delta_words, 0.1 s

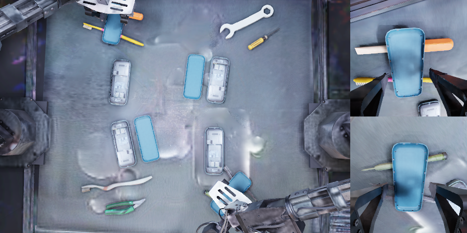R 138 824 -171, 0 100 -1, -75 0 66, 63. L -195 817 340, 0 100 0, 97 0 -23, 62. Camera 858, -2 100 7, 100 2 0

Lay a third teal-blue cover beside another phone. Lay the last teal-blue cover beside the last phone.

R down 13 away 1 tipaway 0 L down 11 near 1 tipaway 0 open 1
